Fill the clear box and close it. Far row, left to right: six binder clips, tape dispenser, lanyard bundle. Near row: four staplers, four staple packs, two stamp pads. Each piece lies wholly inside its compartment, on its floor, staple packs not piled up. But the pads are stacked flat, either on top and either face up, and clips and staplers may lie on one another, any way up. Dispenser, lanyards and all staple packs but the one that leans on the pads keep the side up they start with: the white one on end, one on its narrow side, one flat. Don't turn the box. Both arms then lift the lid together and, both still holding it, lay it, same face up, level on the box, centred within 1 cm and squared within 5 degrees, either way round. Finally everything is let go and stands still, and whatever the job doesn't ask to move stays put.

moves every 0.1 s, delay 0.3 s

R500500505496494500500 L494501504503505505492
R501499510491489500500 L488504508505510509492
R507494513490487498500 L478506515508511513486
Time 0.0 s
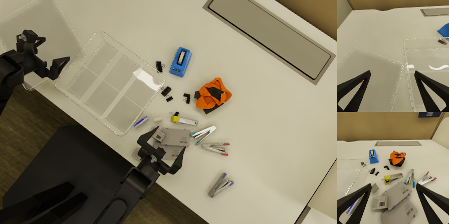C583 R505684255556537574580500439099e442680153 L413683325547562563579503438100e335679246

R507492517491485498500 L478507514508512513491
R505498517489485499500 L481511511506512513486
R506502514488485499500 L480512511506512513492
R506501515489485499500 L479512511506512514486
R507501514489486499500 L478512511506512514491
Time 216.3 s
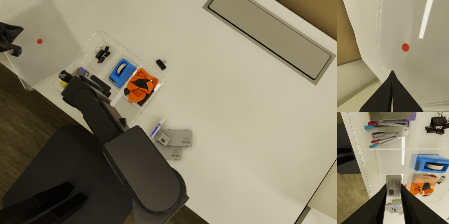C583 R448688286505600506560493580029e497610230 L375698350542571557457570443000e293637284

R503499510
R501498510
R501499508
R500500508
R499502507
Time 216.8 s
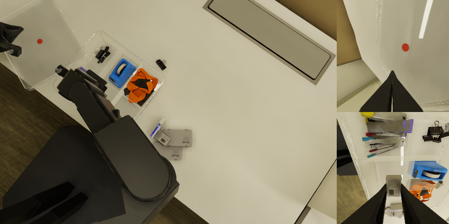C583 R446690289505600506560492580029e493609234 L375698350542571557457570443000e293637284

R500500505
R501498503
R502498501e500493502
R502498501
R501497501
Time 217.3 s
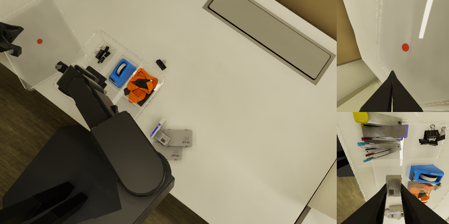C583 R446691292506600507560491579029e491609236 L375698350542571557457570443000e293637284

R502493504
R502494504
R502495503
R501497501
R500499501
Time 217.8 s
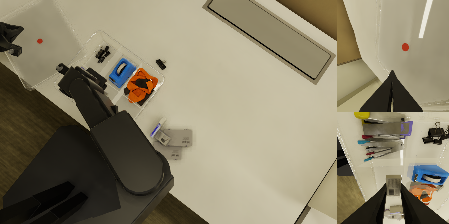C583 R446692291505600506560492580029e491609236 L375698350542571557457570443000e293637284

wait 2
R499505503
R497510506501500500490
R497516505
R497522500
R498526497
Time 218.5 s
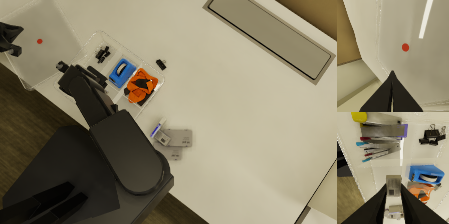C583 R446691294505600508561491579029e490609237 L375698350542571557457570443000e293637284

R496527495
R495522495
R497518496
R498517495
R498518493
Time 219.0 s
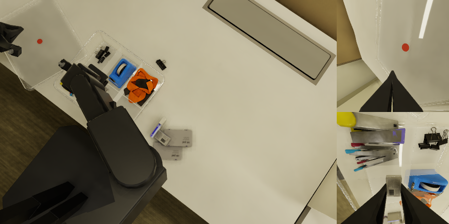C583 R445697296505600508561490579029e487611239 L375698350542571557457570443000e293637284

R497518493
R497518493
R498517494
R498514493
R497511493
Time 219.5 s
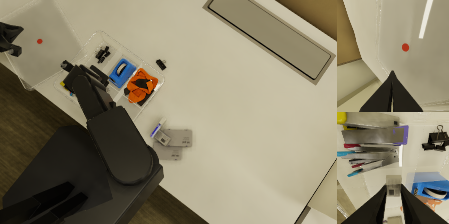C583 R445701296505600509561490579029e485613240 L375698350542571557457570443000e293637284

R497509494
R497509494
R497509494
R497509493
R497508494
R498504497
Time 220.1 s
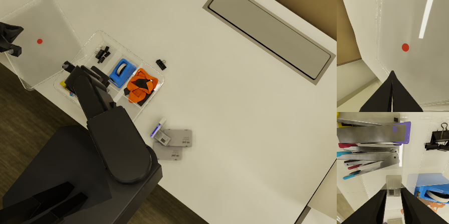C583 R445703296505600508561490579029e485615240 L375698350542571557457570443000e293637284

hold
hold
hold
R499500500500500500514
R499500500500500500510
R500500500500500500506
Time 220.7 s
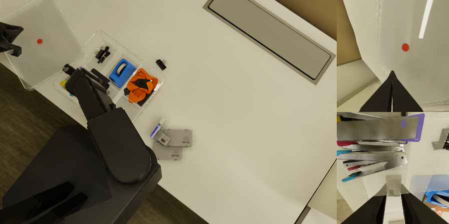C583 R444705295505600507560491579029e484616240 L375698350542571557457570443000e293637284

hold
hold
hold
R500493499
R500487499
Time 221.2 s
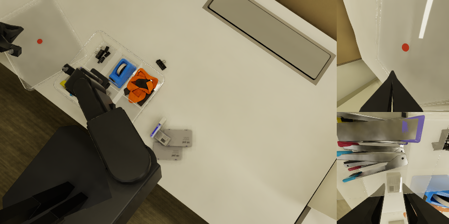C583 R444705295505600507560491579038e484616240 L375698350542571557457570443000e293637284

R499474500
R500464501
R510458500
R518459496
R525473485500500502500
R527481482
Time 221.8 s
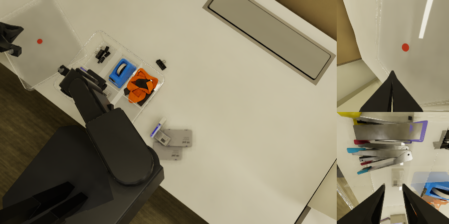C583 R444697293506600506559491580038e488613237 L375698350542571557457570443000e293637284

R529486481
R528487481501500501500
R529489481500500501506
R529490481500500501506e522494472
R530490482501501501507e522494471
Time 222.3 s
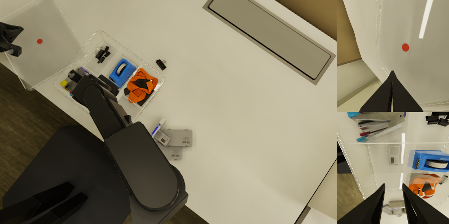C583 R457691283505600504560494580038e499607228 L375698350542571557457570443000e293637284

R529491481
R528493480500500501505
R527493479
R530492481500500500505
R531491481
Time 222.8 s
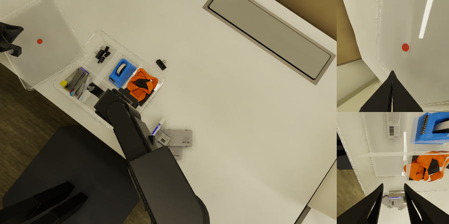C583 R469691274503600503561496579046e508605217 L375698350542571557457570443000e293637284

R533491482501501500505e514493470
R531491480e513494469
R531493481501502501505
R528494481
R518494490
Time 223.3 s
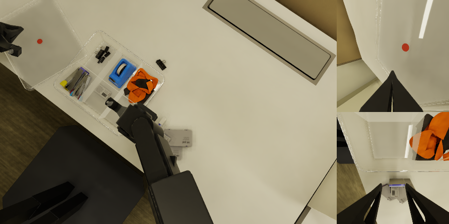C583 R483690263502600501560498580053e514603205 L375698350542571557457570443000e293637284

R518497491
R518500491500500500500
R521500489
R520499493500503499500
R513503496
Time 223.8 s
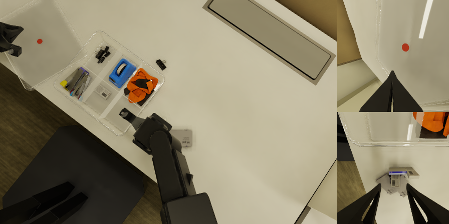C583 R491690256499600501559500581056e518601196 L375698350542571557457570443000e293637284

R509506499
R508508499
R506510497
R504510496e500509497
R503508498e500508497
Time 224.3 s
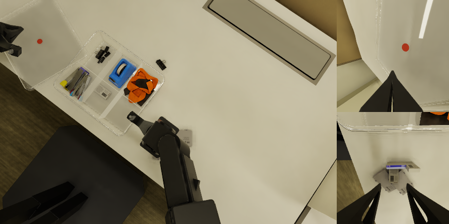C583 R496692254500600501560499580056e518601194 L375698350542571557457570443000e293637284

R502507500
R505503503
R504500504
R502499503
R501498504
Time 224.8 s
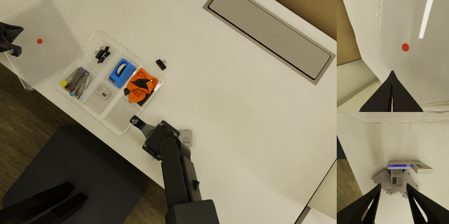C583 R498697252501600500560500580056e518604193 L375698350542571557457570443000e293637284

R501498504
R501498504
R501498502
R500499501
hold
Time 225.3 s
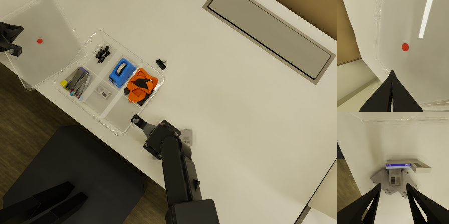C583 R498697252501600500561500579056e518605193 L375698350542571557457570443000e293637284

hold
R500505502
R500510502
R499512502
R499508500
R501506499
R502507499
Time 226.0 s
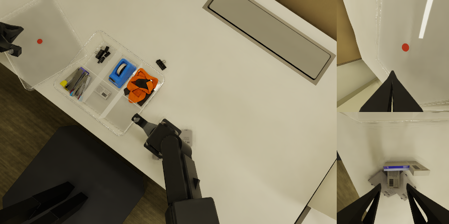C583 R498699253500600500561499579056e517606194 L375698350542571557457570443000e293637284

R500509498
R499510498
R500509498
R501506498
R501503498
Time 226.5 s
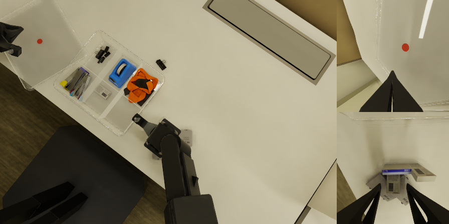C583 R498702254500600501561500579056e517608195 L375698350542571557457570443000e293637284

R500502498
R500502498
R500502498
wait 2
R500501500500499500462
R500501500500499500462
R500500500500500500476
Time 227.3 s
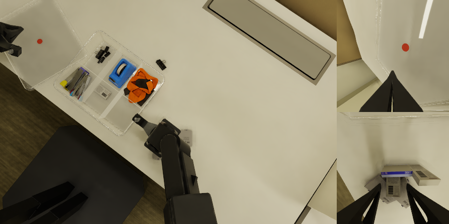C583 R498703254500600501561499579056e516608196 L375698350542571557457570443000e293637284

R500500499500500500490
R500500499500500500490
R499500499500499500490
R501491497
R504482496
R502465498
R501451503
R491452514504500502490
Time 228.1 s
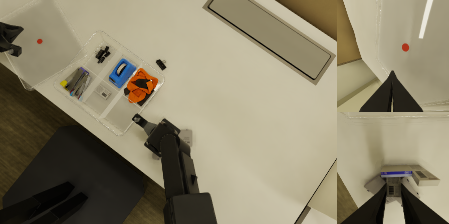C583 R498703253501600500560499580029e517608195 L375698350542571557457570443000e293637284

R479462518504499504490
R471474519504499505490
R468477523504498504490e498501509
R465481525504498505490e496505513
R461486525505499507490
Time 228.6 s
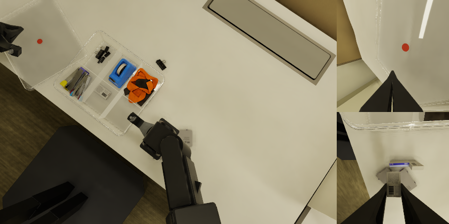C583 R494689254497600499562503578029e518602193 L375698350542571557457570443000e293637284

R461495518503498506490
R460497516502498506490
R461495518502499506490
R461495518503499506490
R462495518503499507490
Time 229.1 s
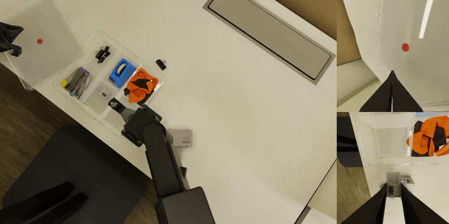C583 R479685264491600504562503578029e516604200 L375698350542571557457570443000e293637284

R461495516502499507490
R463495518502499506490
R463495518502499506490e489516516
R464496518502500506490e488518515
R465497518503500507490
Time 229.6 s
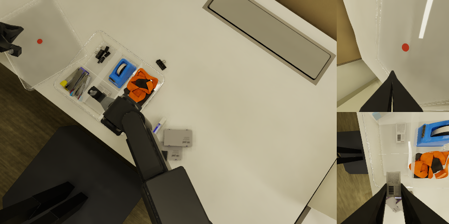C583 R463685272483598506562505578029e511609209 L375698350542571557457570443000e293637284

R481497512502500504490
R486496513501501503490
R486497513501502503490
R481497513501502504490
R483497509501500504490
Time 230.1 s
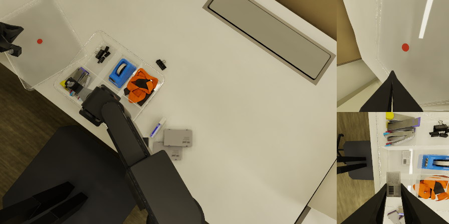C583 R450684278477597508560507580029e506614215 L375698350542571557457570443000e293637284

R490500507
R495503507
R495504506
R493504505501501502490
R495504505
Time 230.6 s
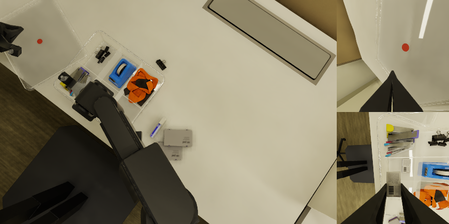C583 R444685282474596509561509579029e503616219 L375698350542571557457570443000e293637284

R496505504
R496504505
R497502504
R499501503
R501500503
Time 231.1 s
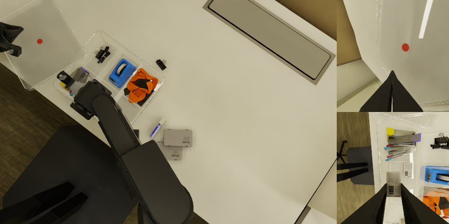C583 R441688283472595510561510579029e502618220 L375698350542571557457570443000e293637284

R501499503
R500499503
R500499502e500504498
Re500504498
R499499501
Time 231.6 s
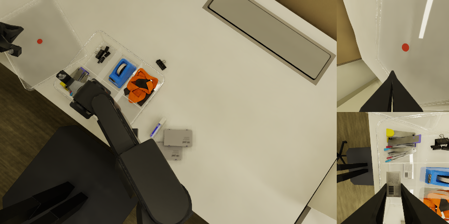C583 R441688284472595510561510579029e501618221 L375698350542571557457570443000e293637284

R501498502
R501498502
R501498502
R500498501
hold
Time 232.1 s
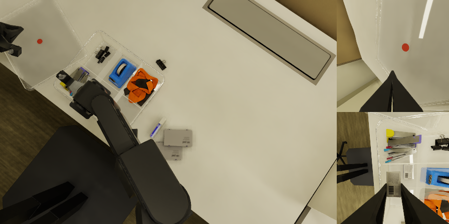C583 R441688284471595511561510578029e501619221 L375698350542571557457570443000e293637284

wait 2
R498506501500500501490
R497513503
R497520503
R496523501
R498523499
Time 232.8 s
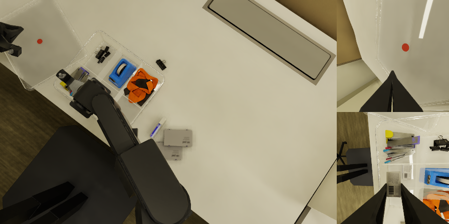C583 R440689285471595512561509579029e500620221 L375698350542571557457570443000e293637284

R499523498
R499521496
R499518496
R500515497
R500514496
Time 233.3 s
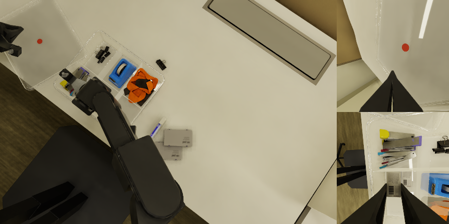C583 R439696287470595512562509578029e498624223 L375698350542571557457570443000e293637284

R500514495
R499514495
R500514496
R500512496
R499509495
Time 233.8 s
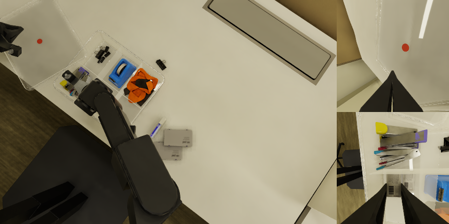C583 R439700288470595512562509578029e496626223 L375698350542571557457570443000e293637284

R499507495
R499506495
R499506495
R500506495
R500505496
R500502498
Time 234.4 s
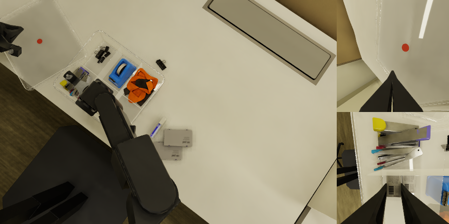C583 R439702287471595512562509578029e495626224 L375698350542571557457570443000e293637284

R501501500
hold
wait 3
R500500500500499500514
R500500500500499500509
R500500501500500500506
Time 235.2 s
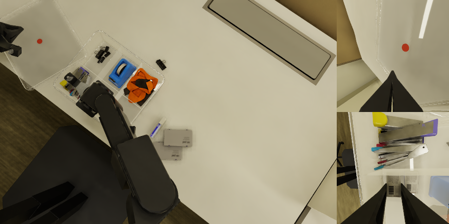C583 R439703286471595511562510578029e495627224 L375698350542571557457570443000e293637284

hold
hold
hold
R500492500
R500486500
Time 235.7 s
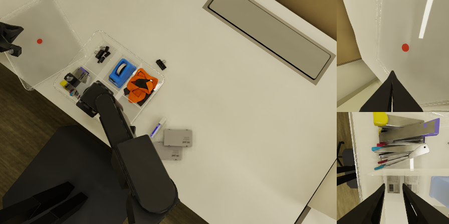C583 R439704286471595511561510578038e496627223 L375698350542571557457570443000e293637284

R505475498501504500500
R508466496502508501500
R518457495503511501500
R522453495503514500500
R520459493504515500500
R517466491504514501500e517498472
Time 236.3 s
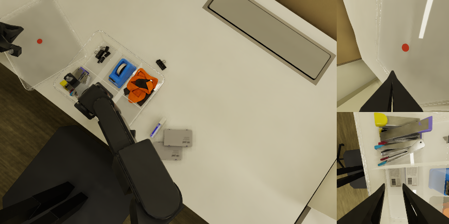C583 R441699284473596511568510572038e498626220 L375698350542571557457570443000e293637284

R518477489502515501500e514502472
R518484489503517501500
R517495484501516501500
R517496484501515500500
R520495486502516500500
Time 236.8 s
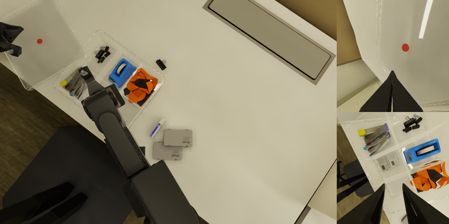C583 R455684282482596523589506544038e507623207 L375698350542571557457570443000e293637284

R519495487502516500500
R520496486501517500500
R519496487502516500500
R520495487502516499500
R521496486501517500500
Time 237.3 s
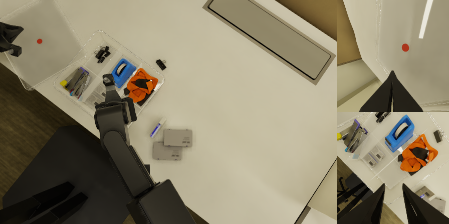C583 R467685276492596528599504513038e510626198 L375698350542571557457570443000e293637284

R520496487502517500500
R520497487502517500500
R519497487502516500500
R521496488502516499500
R521495488502517499500
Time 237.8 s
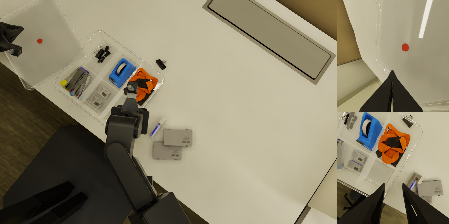C583 R479684271504595531598502481038e511628191 L375698350542571557457570443000e293637284

R522496488501517499500
R520500489501515500500
R519503492502514500500
R516505492501511500500
R513508496500507500500
